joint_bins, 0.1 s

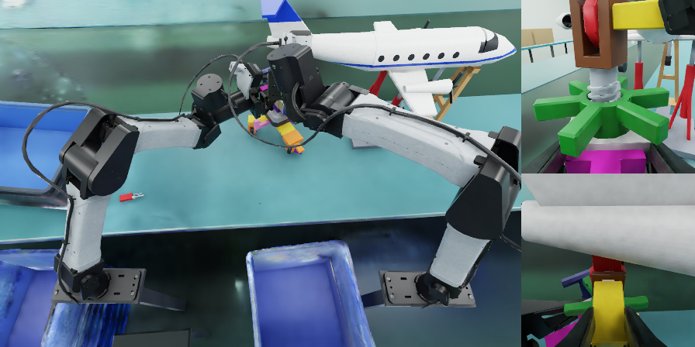R joints 50 111 100 -16 43 20, 435 -58 285, 94 7 -34, 6 -100 -2, 20. L joints -37 130 86 48 23 0, 469 -33 209, 50 -87 6, -87 -50 -3, 48. Camera -85 -3 714, 49 1 -87, 1 -100 -1

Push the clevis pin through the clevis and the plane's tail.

128 128 128 128 128 128 44 128 128 128 129 130 128 163
